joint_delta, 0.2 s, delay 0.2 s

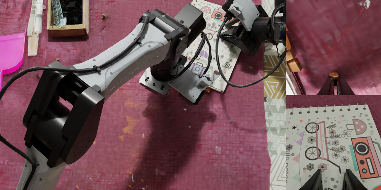R joints 5 124 79 -12 -38 -46, 487 -145 25, 38 64 -67, 87 -49 3, 29. L joints -39 133 108 -66 -2 81, 350 11 13, 1 3 -100, -87 50 1, 7. Camera 1 -2 840, 36 7 -93, 2 -100 -6

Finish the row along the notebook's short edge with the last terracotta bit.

R507511477495513494501 L503518534487518497493
